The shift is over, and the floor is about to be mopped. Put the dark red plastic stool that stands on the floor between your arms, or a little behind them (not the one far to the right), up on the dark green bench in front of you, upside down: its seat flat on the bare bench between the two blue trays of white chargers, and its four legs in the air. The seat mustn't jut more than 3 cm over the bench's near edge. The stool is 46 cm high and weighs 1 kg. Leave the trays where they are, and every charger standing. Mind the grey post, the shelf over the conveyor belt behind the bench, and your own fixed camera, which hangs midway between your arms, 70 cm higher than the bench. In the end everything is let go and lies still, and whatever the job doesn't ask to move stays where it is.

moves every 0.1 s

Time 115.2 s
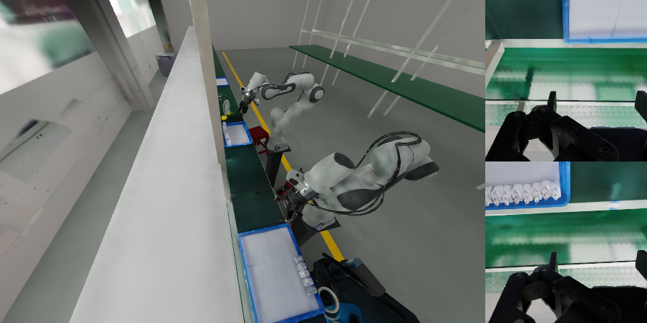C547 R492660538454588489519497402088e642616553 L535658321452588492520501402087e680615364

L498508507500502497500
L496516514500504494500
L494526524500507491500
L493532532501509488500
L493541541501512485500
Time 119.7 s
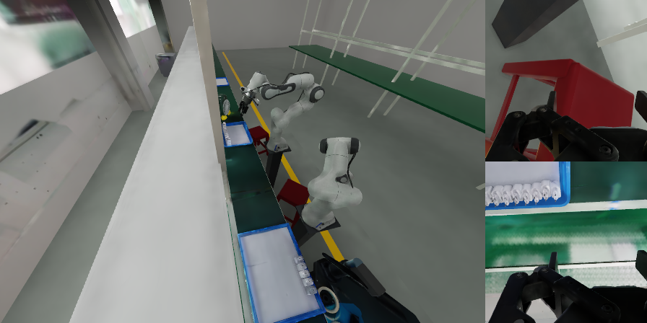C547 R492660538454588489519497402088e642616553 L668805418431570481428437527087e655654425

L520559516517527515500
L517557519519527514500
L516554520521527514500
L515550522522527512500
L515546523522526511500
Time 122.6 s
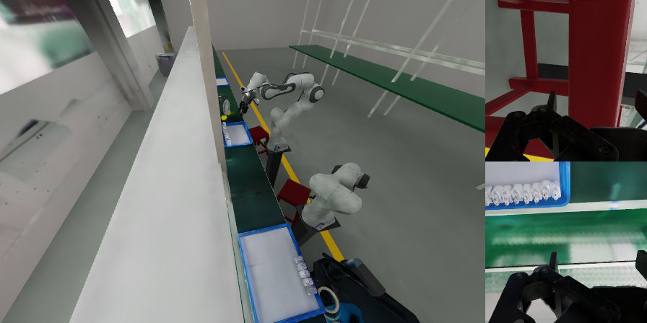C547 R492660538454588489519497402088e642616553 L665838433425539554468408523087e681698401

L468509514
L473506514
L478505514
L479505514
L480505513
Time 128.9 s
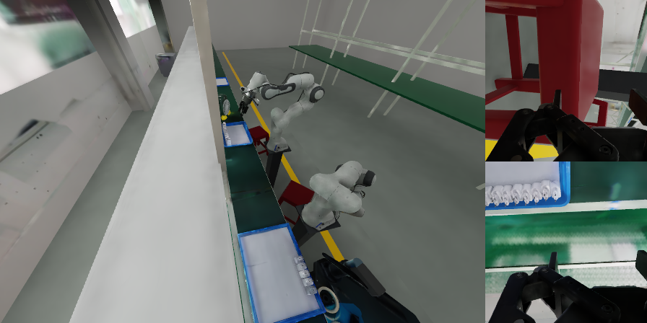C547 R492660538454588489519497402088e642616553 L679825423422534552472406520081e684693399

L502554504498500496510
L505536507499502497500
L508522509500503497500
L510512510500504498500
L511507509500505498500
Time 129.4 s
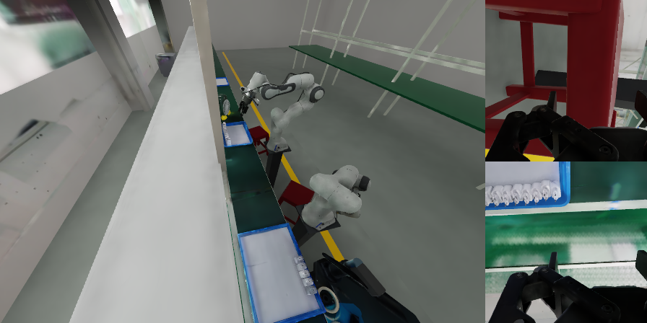C547 R492660538454588489519497402088e642616553 L677835422421536549470407520087e682702396

L510505508500505498500
L509505507500505498500
L506505506500504498500
L503503504500503499500
L500502503
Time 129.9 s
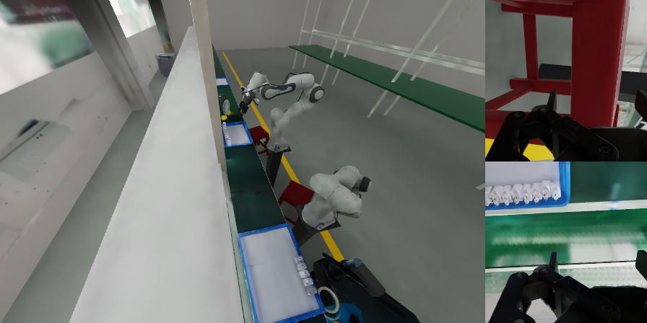C547 R492660538454588489519497402088e642616553 L680837424423537552469407521087e682703395

hold
hold
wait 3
L492502503
L483504507500501500500
L471507512
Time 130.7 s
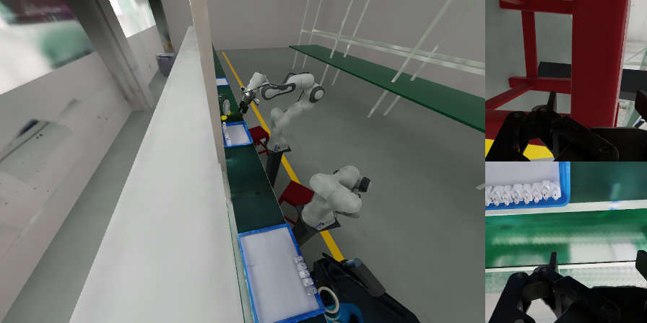C547 R492660538454588489519497402088e642616553 L678837426424537554470407522087e682703396

L461509514500502500500
L461508513
L464507512
L471504509
L477503508
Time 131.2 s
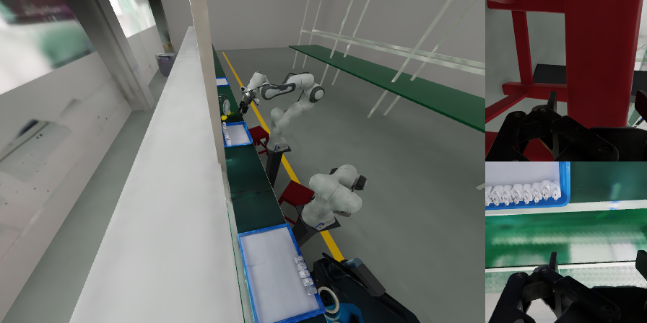C547 R492660538454588489519497402088e642616553 L666841432425536555472407523087e678703400

L480502507
L481501508
L481501507
L482501507
L487500503
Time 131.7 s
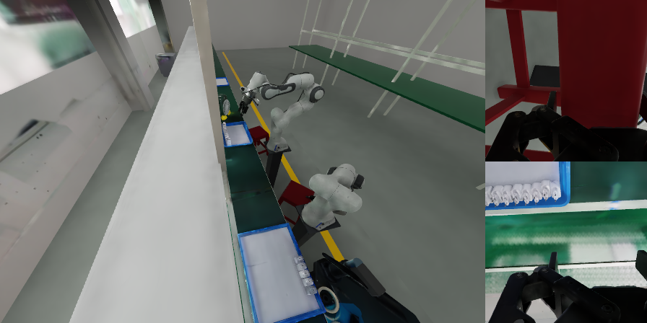C547 R492660538454588489519497402088e642616553 L660843437425536555472407524087e676704402

L491499500
L495498497
L496498497
L496498496
L496498497
L496498496
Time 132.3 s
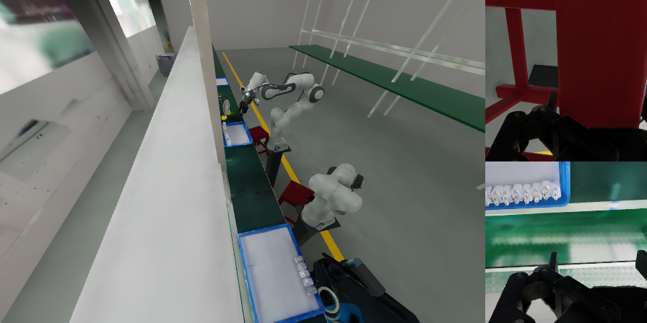C547 R492660538454588489519497402088e642616553 L659843437425536556471407522087e676703403

L496498497
L497498498
L499498499
hold
L503498501
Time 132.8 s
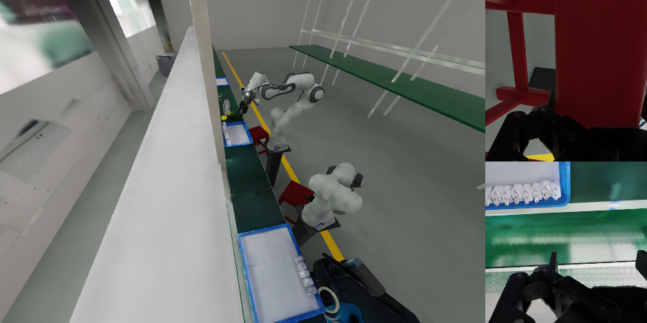C547 R492660538454588489519497402088e642616553 L658842436425537554470407522087e675702404

L504499501
L503499500
L502500500
L502500499
hold
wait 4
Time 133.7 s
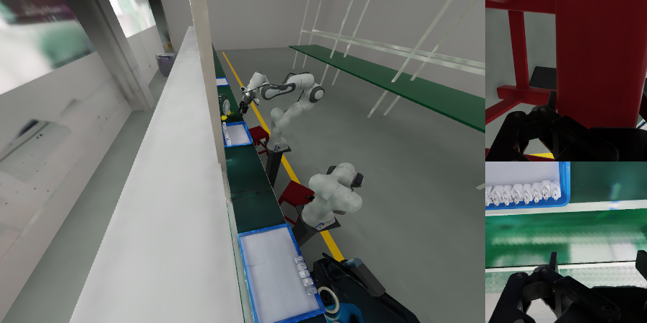C547 R492660538454588489519497402088e642616553 L659842436425538554469407522087e676702404

L500499501500501501460
L499499501500501501460
L499498501500501501460
L499499502500501500460
L499498502500501500460
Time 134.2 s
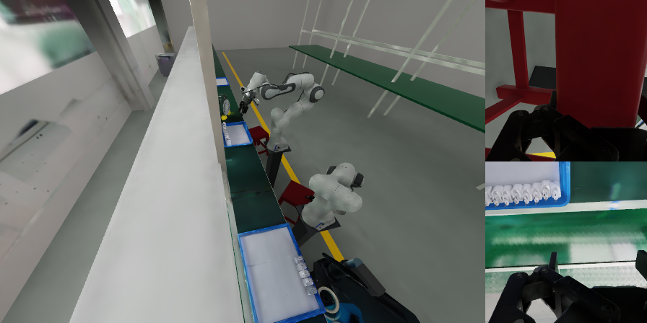C547 R492660538454588489519497402088e642616553 L659842436425538555470407522083e676702404

L499498502500501500460
L495492504501501501490
L491487507501501503490
L485479512503501504490
L480471516504501506490
L476463519505500507490
L475458519505500507460
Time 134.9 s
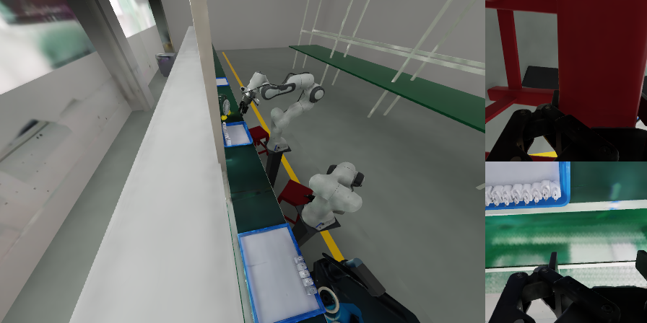C547 R492660538454588489519497402088e642616553 L655839439425534556473406521079e676700405

L477450517506499507460
L480442515506499507460
L484435513507499507460
L487430512507500507460
L489434510507500506460
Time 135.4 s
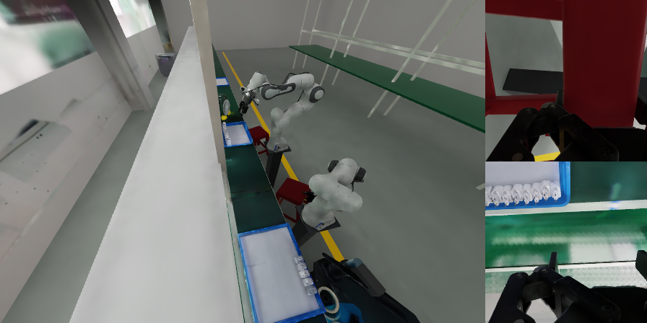C547 R492660538454588489519497402088e642616553 L650827442423528557478404518072e676692409

L489439508506499506460
L489450507506499505460
L489459505505498505460
L489467504505498505490
L490471504505498505490
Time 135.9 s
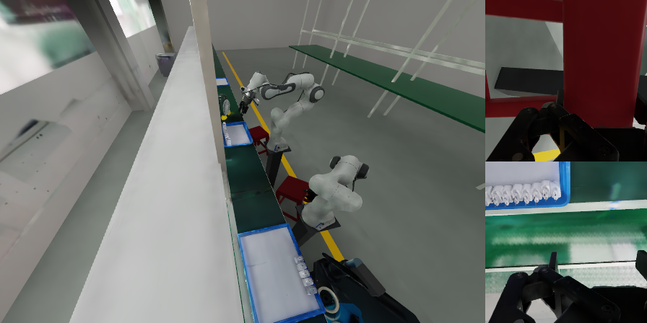C547 R492660538454588489519497402088e642616553 L650820443423527558479404518071e677684410

L491473504505498504490
L492473505505498504490
L494476505505498504490
L496482504503498503490
L498490502
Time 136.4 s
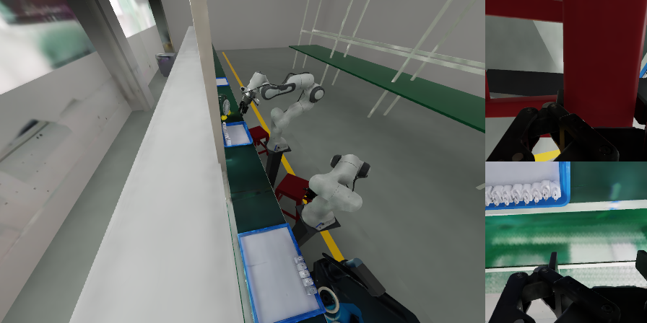C547 R492660538454588489519497402088e642616553 L647813445422522558483402513071e677682411

L500497500
L500502498
L500504498
L501504499
L501504499
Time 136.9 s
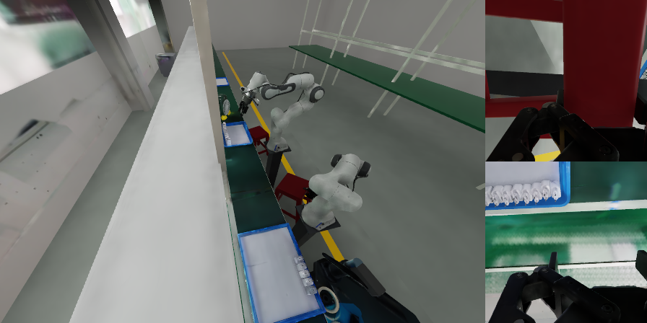C547 R492660538454588489519497402088e642616553 L647812444421521558483402513071e677681411

L502504500
L502504500
L502504500
L502504500
L501504500
L501504500
L500503500
L500502501
hold
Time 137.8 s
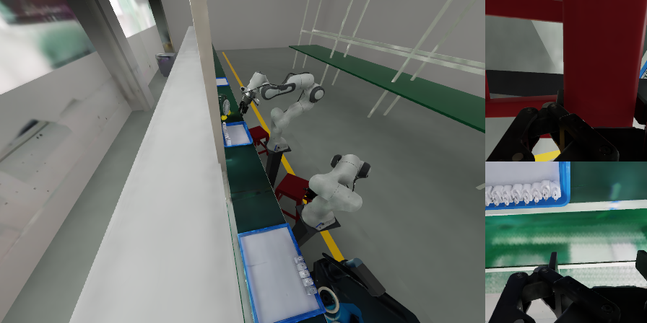C547 R492660538454588489519497402088e642616553 L647813444421521558483402513071e677681411

hold
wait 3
L500495507499504499490
L500491514499507498490
L502480528497513497490
L505470539496518495490
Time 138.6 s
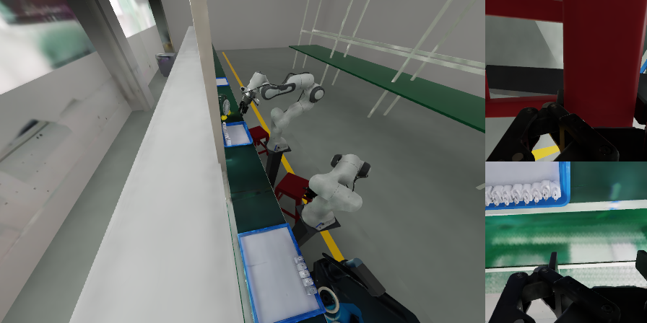C547 R492660538454588489519497402088e642616553 L648813448425523562483403515071e677679411

L511452551494523493490
L516439557491526492490
L523424557488526491490
L527414554485525491490
L533405546482522491490
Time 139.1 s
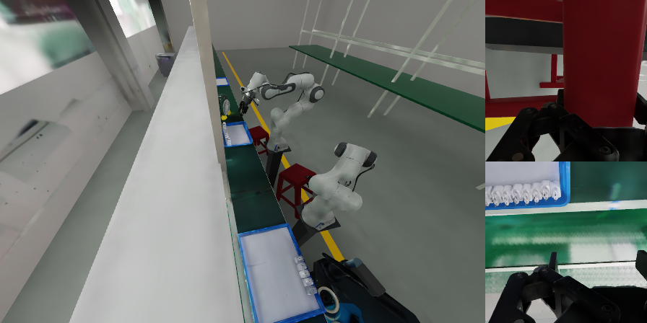C547 R492660538454588489519497402088e642616553 L657796471449535579480406528071e673655413

L538400540481520491490
L544396533481518492490
L548393529481518492490e437393469
L552392525482517493490e438406462
L555392523482517493490
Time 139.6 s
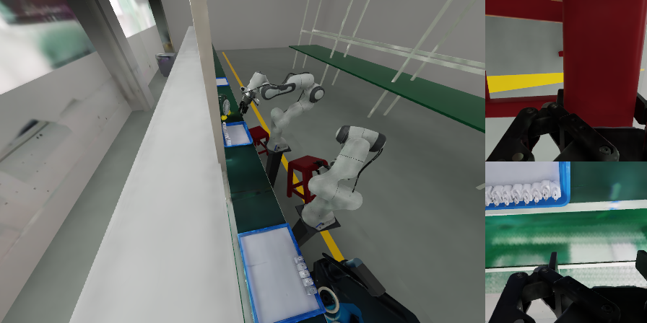C547 R492660538454588489519497402088e642616553 L674763486467557576477418552071e656621407

L555392521483516494490
L557392521484516495490
L559392522485517495490
L562392525485519495490
L563392529486521495490
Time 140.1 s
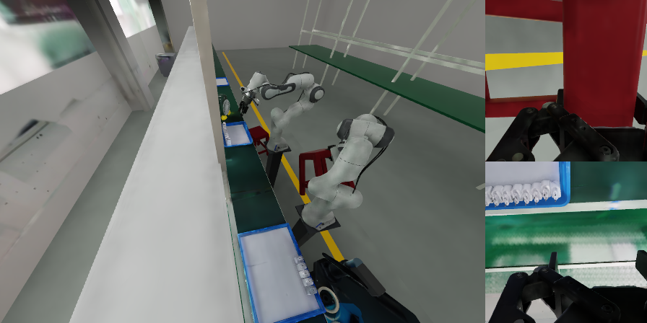C547 R492660538454588489519497402088e642616553 L694729492480574564481433572071e644603395

L562392532487523495490
L560393536489526495490
L558394538490528495490
L552399541490531496490
L537423535495525497490
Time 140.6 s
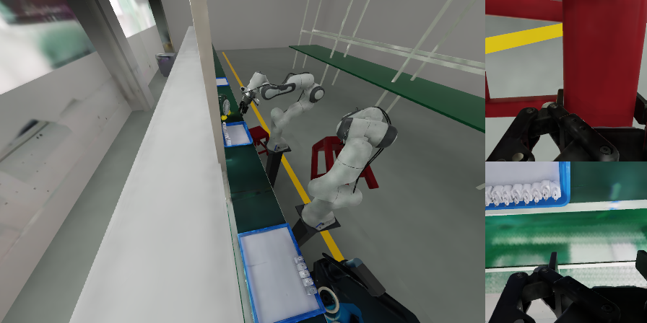C547 R492660538454588489519497402088e642616553 L712699500498587549500451587071e638598389

L532425537495526498490
L526432537493530500490
L525431540489536501490
L516441540487540502490
L507454539486542503490
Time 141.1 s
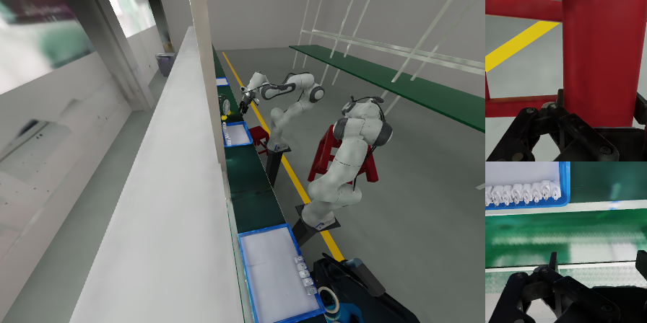C547 R492660538454588489519497402088e642616553 L718681504509595530537469588071e637601394

L493476530484540505490
L483493522483538507490
L472509509482534509490
L466518499483531511490
L459523489484526514490
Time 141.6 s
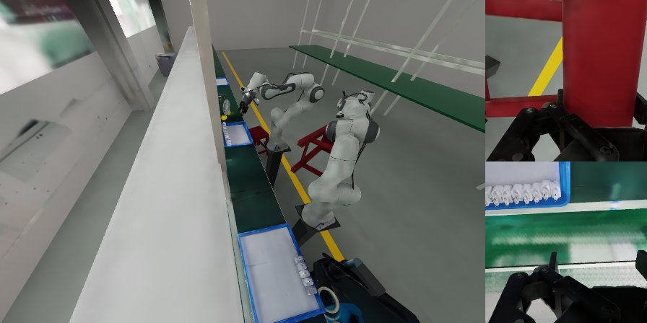C547 R492660538454588489519497402088e642616553 L710687500500600499575500566071e637609405

L452525482486523517490
L445525477488521520490
L440524473490519522490
L436524468492518523490
L432523463493517525490
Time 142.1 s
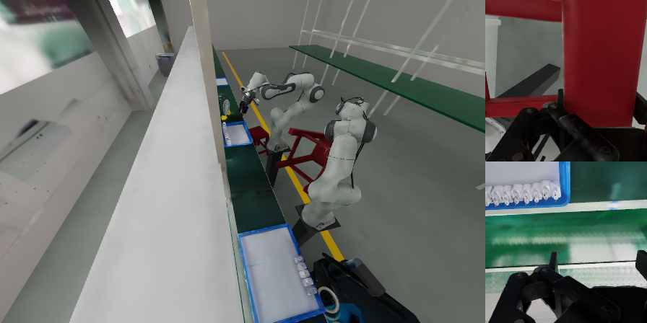C547 R492660538454588489519497402088e642616553 L693703485473594481584533542071e637611408

L428519460494516526490
L423513458495516527490
L419506458496516527490
L416502459497517528490
L412498460498517528490
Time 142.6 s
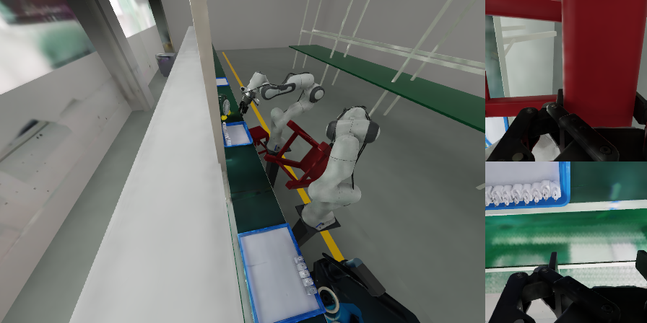C547 R492660538454588489519497402088e642616553 L671715465443578476576562522071e636607404

L409495462499517528490
L407492464499516527490
L406489467500516527490
L404487470501516527490
L404485473502515527490
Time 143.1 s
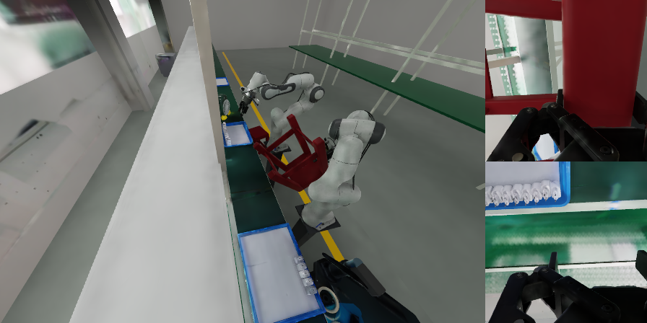C547 R492660538454588489519497402088e642616553 L641721447419555482555583506071e635602398

L403485477503514526490
L403485479503513526490
L401487483503511525490
L401490486503510524490
L401495490503506524490e478506514
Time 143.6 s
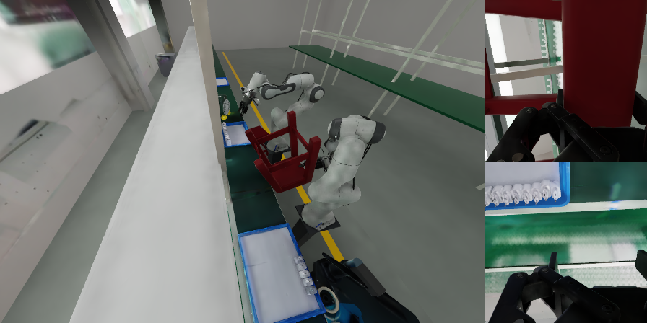C547 R492660538454588489519497402088e642616553 L607723435405529489529596499071e631601396

L403499493502504523490e474515527
L407507496501500522490
L411515498500497521490
L424519502500495519490
L435520505500494517490
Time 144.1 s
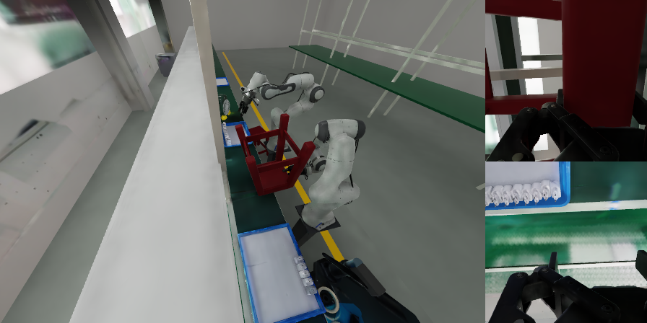C547 R492660538454588489519497402088e642616553 L573728428402506484507600499071e622609408

L453517510500496514490
L466512514500497512490
L481504516500500509490
L490498517501502507490
L495493516501503505490
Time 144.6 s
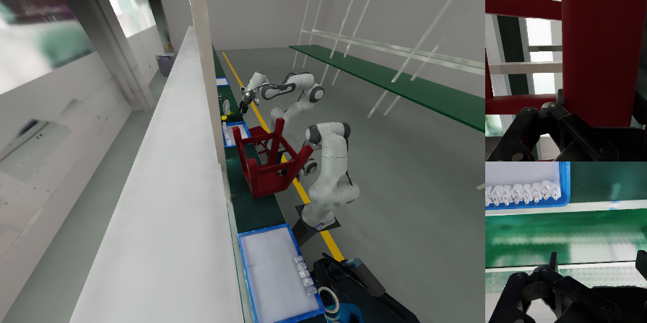C547 R492660538454588489519497402088e642616553 L563734428403498477498600497071e617620418

L496491515502504504490
L496490514501504504490
L496490513501504504490
L497491510501503503490
L498495507
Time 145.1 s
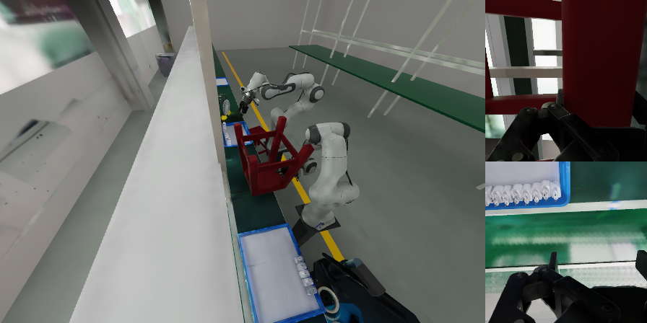C547 R492660538454588489519497402088e642616553 L562732431402495480495600498071e617620418

L500498503
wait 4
L499500498
L499500498
L495507497
L492515497500501500490
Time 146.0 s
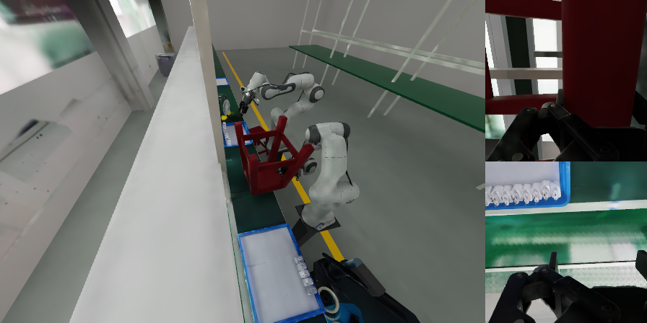C547 R492660538454588489519497402088e642616553 L562732432402494480495600499071e617621419

L489523497500503500490
L487529496500503500490
L488530496
L490528497500501499490
L493525499
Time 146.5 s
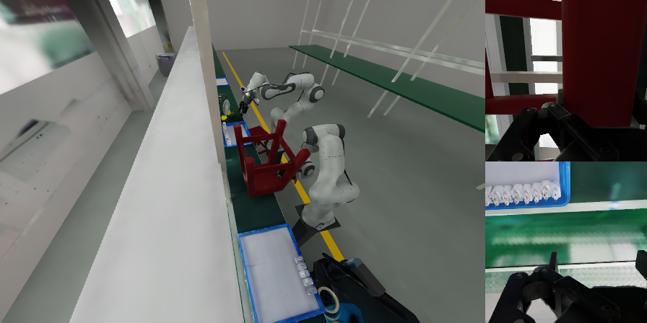C547 R492660538454588489519497402088e642616553 L559739430402494484494600499071e615626422

L495522501
L496519501
L497518501
L497515500
L497512500
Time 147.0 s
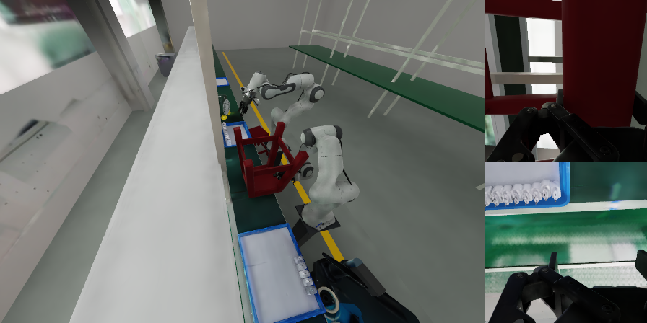C547 R492660538454588489519497402088e642616553 L559743431401494484494600499071e614630424

L496510499500500499516
L496509499500500499516
L496508499500500499516
L497509499500499499511
L499514499500499497500
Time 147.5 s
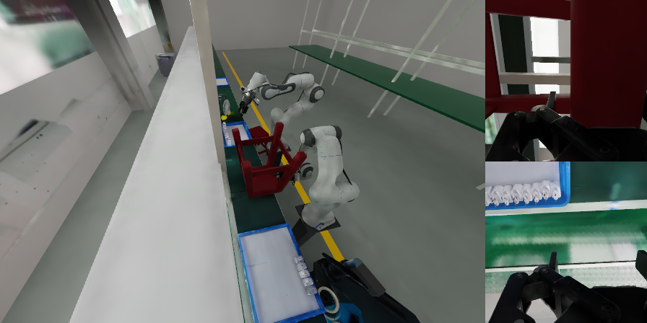C547 R492660538454588489519497402088e642616553 L558742431402492484492600499087e614630425

L500515499500499496500
L500515499500499496500
L500515499500499496500
L500515499500499496500
L500513499500499497500
L501510499
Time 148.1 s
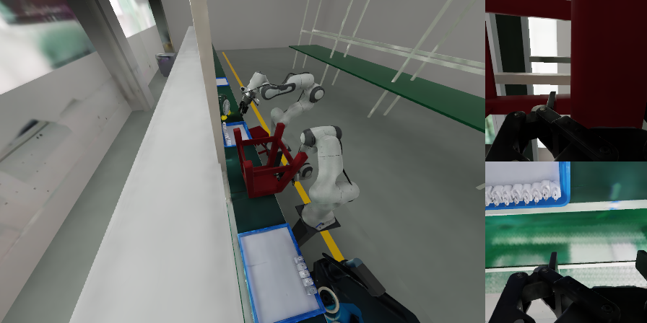C547 R492660538454588489519497402088e642616553 L557743431402492484492600499087e615631425

L502510499
L503510498
L503508498
L502505498
L501502498
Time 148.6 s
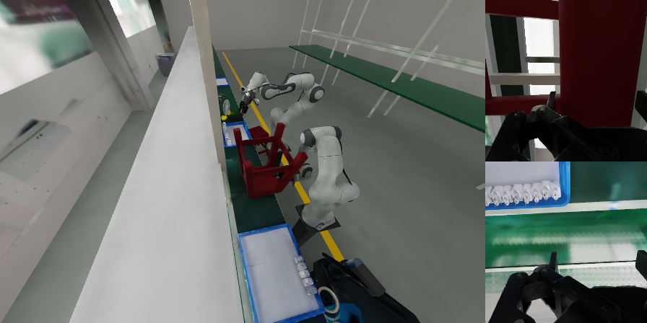C547 R492660538454588489519497402088e642616553 L558746431401494484495600499087e615632426

hold
hold
hold
L510499501
L519498503500498499500
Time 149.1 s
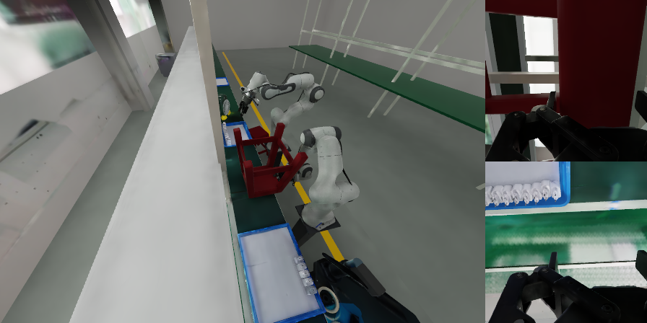C547 R492660538454588489519497402088e642616553 L558746430402495483495600499087e616632426

L530498506500497499500
L537497509500496500500
L537496510500497500500
L534495510499497501500
L525498507498492501460
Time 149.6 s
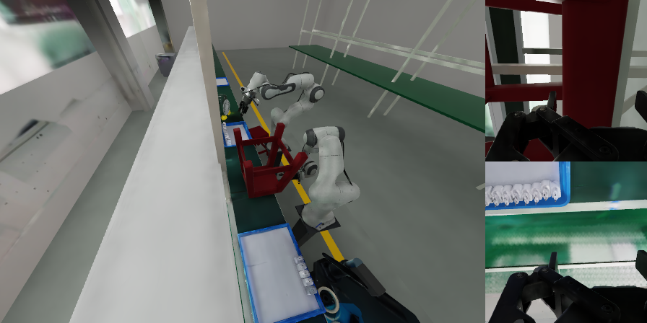C547 R492660538454588489519497402088e642616553 L571746433402498478497600501086e620632426

L517500504498488501460
L508503502498484500460
L501504500499482500460
L494505498499482500460
L488505497498483500460
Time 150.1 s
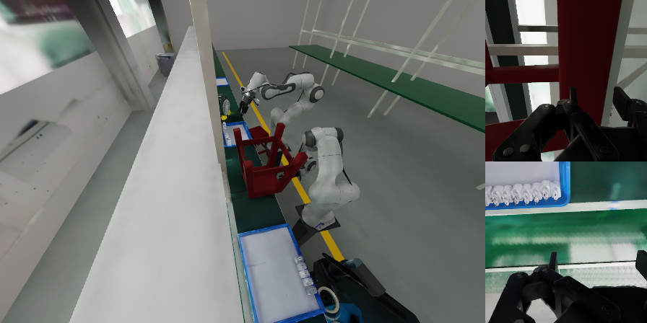C547 R492660538454588489519497402088e642616553 L574748433408500461499600501041e619635427

L483503496498488501460
L481501495498493501464
L482496495498497502474
L484492495497499501484
L485488497498500501493
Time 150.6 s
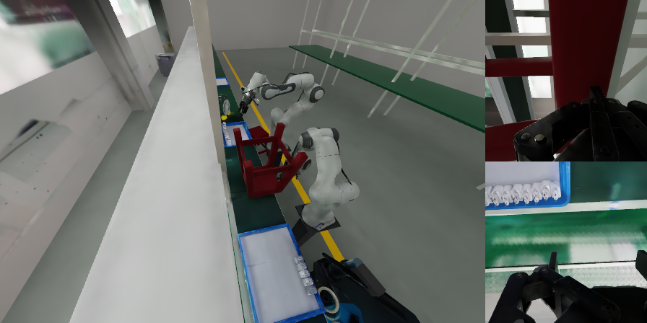C547 R492660538454588489519497402088e642616553 L569749432412500453499600501000e615637428

L484486497
L480483496
L475481495
L471480494
L467479494
L466479493
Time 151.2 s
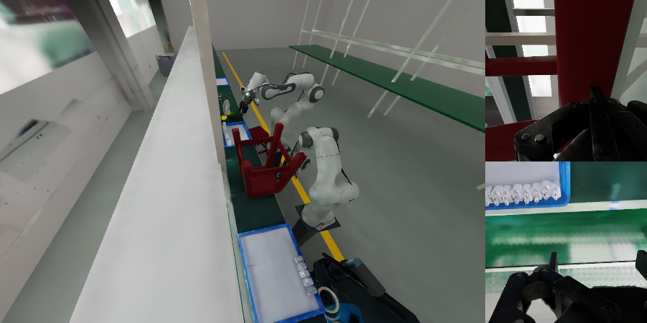C547 R492660538454588489519497402088e642616553 L567747432412500452499600501000e614636427

L465480493498502501500
L500500500500500500500
L500500500
L502501500
hold
